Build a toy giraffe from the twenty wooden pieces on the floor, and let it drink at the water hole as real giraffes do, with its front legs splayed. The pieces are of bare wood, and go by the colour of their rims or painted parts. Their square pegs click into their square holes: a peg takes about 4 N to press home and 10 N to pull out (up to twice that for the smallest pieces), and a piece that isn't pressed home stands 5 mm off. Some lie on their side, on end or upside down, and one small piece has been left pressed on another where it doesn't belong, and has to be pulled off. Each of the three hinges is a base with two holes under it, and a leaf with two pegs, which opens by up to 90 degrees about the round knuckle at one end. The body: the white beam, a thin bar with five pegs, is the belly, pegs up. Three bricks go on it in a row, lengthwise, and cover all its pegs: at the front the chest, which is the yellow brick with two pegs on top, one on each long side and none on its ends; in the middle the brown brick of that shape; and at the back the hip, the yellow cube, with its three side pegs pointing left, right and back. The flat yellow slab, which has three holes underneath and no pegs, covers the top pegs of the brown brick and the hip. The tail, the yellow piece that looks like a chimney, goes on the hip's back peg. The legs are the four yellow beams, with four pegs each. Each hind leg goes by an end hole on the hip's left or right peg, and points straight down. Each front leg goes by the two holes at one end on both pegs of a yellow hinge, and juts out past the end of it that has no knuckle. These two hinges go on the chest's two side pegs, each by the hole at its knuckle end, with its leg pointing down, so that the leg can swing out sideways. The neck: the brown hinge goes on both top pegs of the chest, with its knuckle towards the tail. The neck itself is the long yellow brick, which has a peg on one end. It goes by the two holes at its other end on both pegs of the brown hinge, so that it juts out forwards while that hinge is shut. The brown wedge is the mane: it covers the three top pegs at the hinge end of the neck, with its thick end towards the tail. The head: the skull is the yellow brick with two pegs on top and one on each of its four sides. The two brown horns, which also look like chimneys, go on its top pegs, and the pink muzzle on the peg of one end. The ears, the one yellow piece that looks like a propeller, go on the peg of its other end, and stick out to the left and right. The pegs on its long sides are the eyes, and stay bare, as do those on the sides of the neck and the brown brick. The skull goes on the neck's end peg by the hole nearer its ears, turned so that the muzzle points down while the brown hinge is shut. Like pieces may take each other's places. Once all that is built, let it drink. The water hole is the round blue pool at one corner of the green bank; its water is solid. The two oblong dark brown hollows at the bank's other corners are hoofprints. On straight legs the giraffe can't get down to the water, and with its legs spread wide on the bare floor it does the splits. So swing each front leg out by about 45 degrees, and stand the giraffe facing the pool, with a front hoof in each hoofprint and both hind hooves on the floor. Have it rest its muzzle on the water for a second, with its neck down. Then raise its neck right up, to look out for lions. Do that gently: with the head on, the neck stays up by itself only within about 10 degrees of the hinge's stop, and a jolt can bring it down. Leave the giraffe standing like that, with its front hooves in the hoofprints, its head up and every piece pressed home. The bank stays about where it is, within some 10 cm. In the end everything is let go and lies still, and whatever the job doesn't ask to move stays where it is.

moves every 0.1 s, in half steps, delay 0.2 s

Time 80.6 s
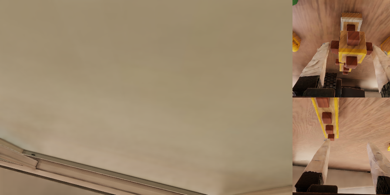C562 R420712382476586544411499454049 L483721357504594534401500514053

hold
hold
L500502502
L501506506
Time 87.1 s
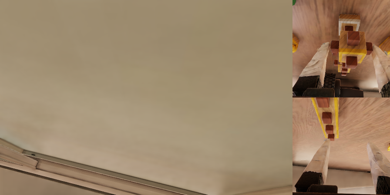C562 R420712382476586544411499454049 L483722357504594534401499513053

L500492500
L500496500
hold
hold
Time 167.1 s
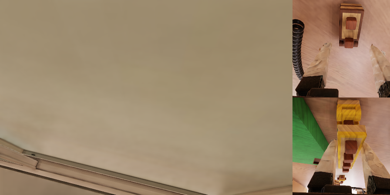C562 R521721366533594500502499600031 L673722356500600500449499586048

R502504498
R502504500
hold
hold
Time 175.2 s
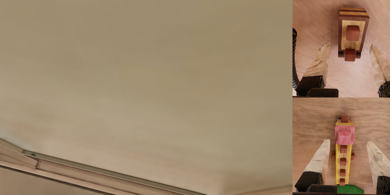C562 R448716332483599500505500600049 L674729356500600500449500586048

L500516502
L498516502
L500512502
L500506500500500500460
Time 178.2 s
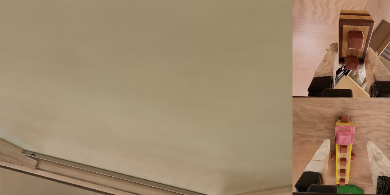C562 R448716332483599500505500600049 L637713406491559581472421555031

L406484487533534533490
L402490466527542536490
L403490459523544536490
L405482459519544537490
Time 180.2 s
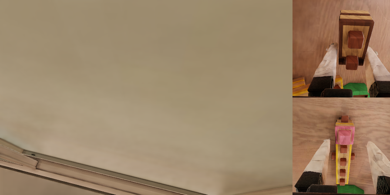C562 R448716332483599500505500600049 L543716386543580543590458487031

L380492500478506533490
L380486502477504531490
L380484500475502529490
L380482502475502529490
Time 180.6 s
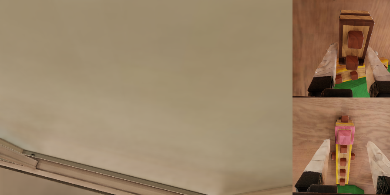C562 R448716332483599500505500600049 L519715384525593526597478487031

L380482502475500529490
L400492501480500524490
L418506499483500519490
L458522496492500510490
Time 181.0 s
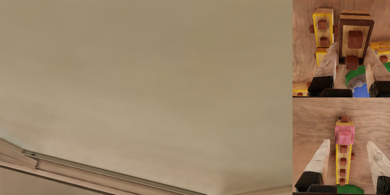C562 R448716332483599500505500600049 L495711383506600507599495487031

L489534494
L505526495
L503514495
L500506498
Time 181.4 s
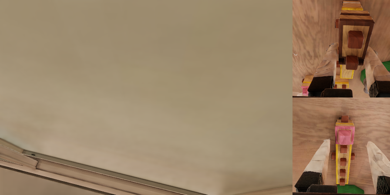C562 R448716332483599500505500600049 L487713383500600501599500486031

hold
hold
hold
hold
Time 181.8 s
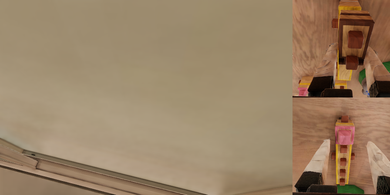C562 R448716332483599500505500600049 L488714382500600500599500487031

hold
hold
hold
L500504498
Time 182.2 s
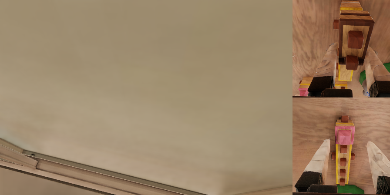C562 R448716332483599500505500600049 L488714382500600501599500487031

L497508496500504502490
L497510496
L501510496
L502508500
L500506500
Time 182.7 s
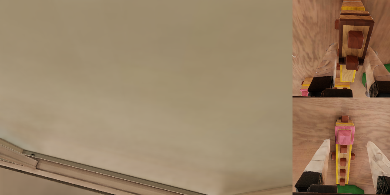C562 R448716332483599500505500600049 L487715382499600501599502485031

hold
hold
hold
hold
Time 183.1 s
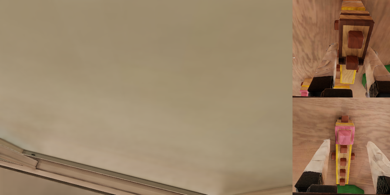C562 R448716332483599500505500600049 L487716382499600501599502485031

L502498498
L503494495
L501496496
L499500496
L500502498
L502504500
hold
L502502500
hold
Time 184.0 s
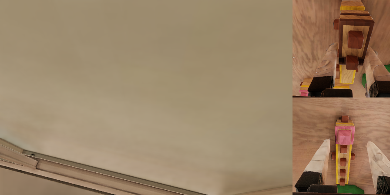C562 R448716332483599500505500600049 L487716381499600501599502485031

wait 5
L500502498
L500504500
hold
L500504500
hold
L500504500
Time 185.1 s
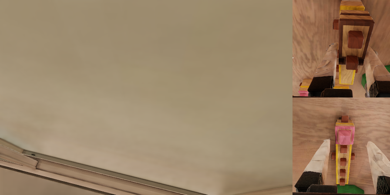C562 R448716332483599500505500600049 L487717381499600501599502485031

hold
L498504500
L498508500
L500510500
L502508500
hold
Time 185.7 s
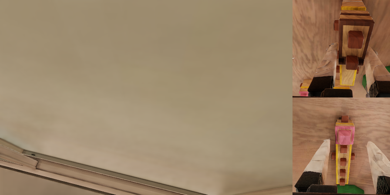C562 R448716332483599500505500600049 L487718381498600502599502485031

hold
hold
L502508502
L506512501
L508516500500498498490
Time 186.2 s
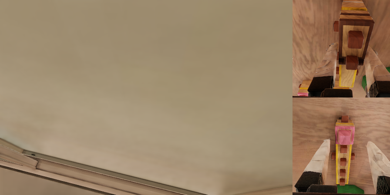C562 R448716332483599500505500600049 L487719381498600501599502485031

L508516499
L510518500
L512522500501498496490
L514524499
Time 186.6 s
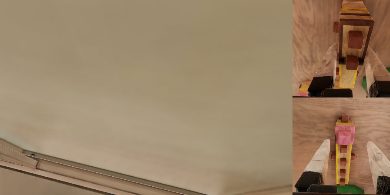C562 R448716332483599500505500600049 L487719381498600501599502485031

L516522499
L514520499
L514520499
L516520499
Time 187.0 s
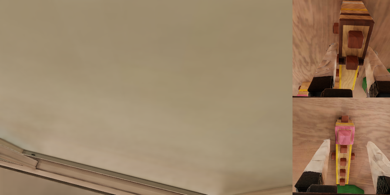C562 R448716332483599500505500600049 L487720381499600501599502485031

L516520499
L514520499
L514520499
L516520499
L516520499
L514520499
L514520499
L514520499
L516520499
L514520497
L508510499500500498518
L500500500500500500518
L497484494500500500515
L492466491
L494450477
L502442465
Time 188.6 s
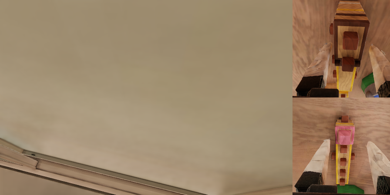C562 R448716332483599500505500600049 L488720381499600502599501485048

L520448443
L536456430498498500500
L535464436
L528472446498496498500
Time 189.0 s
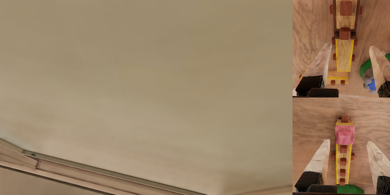C562 R448716332483599500505500600049 L490711375499600502599501484048

L512482469
L506492487
L504498497
L504500501
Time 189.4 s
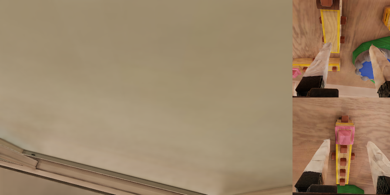C562 R448716332483599500505500600049 L494706366499600500599501486048

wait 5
R501514496
R503524493
R501524496
R498522502
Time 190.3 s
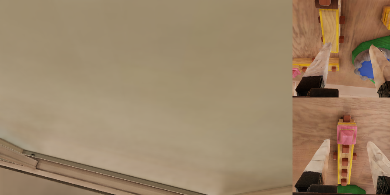C562 R448717331484599499505501600049 L494706366499600500599501485048

R498520502
R496520503
R499520504
R499518504
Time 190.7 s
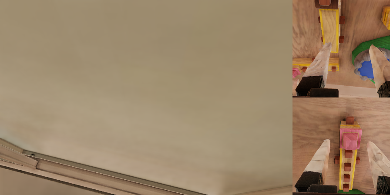C562 R448721331483599500505501600049 L494706366499600500599501485048

R498518502
R498516500
R498510500500500500460
R500506502500500500460
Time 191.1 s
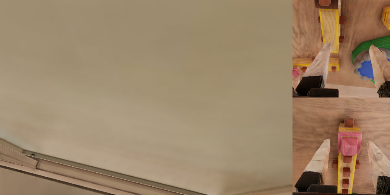C562 R448724331483599500505501600049 L494706366499600500599501485048

R500502502500500500465
R500502500500500500471
R500502500500500500471
R500502502500500500471
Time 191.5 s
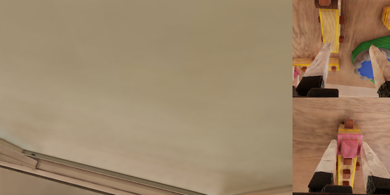C562 R448725331483599500505501600030 L494706366499600500599501485048

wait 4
R500502500 L504496487501492508500
R500500500 L509494474503484518500
L517486452506472529500
L523480437509462537500
L525478428511460539500
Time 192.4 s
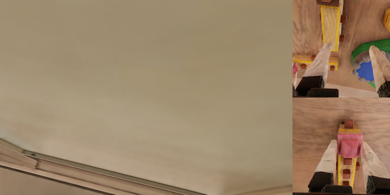C562 R448725331483599500505501600030 L495706365490599503599510493048

L527476426513460538500
R502490500 L527476426517462537500
R504480499 L527476428519464537500
R503464495 L527478426521464537500
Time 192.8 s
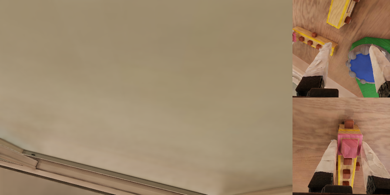C562 R448725331483599500505501600030 L499702354462592509591536520048

R500454500 L527478428523464536500
R509448492497500493490 L529480427525468534500
R515448491496498489490 L527480428527470534500
R536450485491498471490 L527482428529472533500
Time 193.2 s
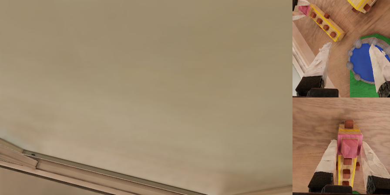C562 R448720332483599500504500600030 L503698342435575513570552549048

R555450479485498454490 L527482430531476535500
R559450479482498448490 L527486430533478534500
R559452479482498448490 L528488432535480532500
R562456482482496448490 L526488434535482532500
